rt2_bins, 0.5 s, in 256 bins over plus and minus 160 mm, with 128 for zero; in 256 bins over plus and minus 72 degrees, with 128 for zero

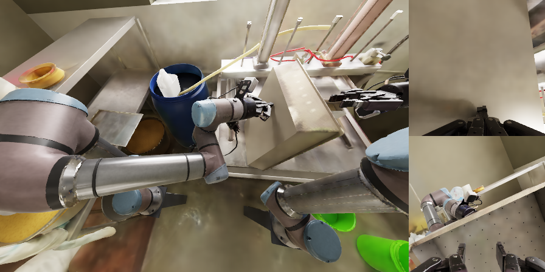R 418 -377 453, -9 99 -14, 90 2 -44, 46. L 431 -180 402, 50 -79 -34, 84 54 0, 0. Camera 71 -4 768, 46 15 -88, 16 -98 -8

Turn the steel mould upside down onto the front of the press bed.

0 126 123 124 128 102 131 123 128 128 128 128 128 128 255
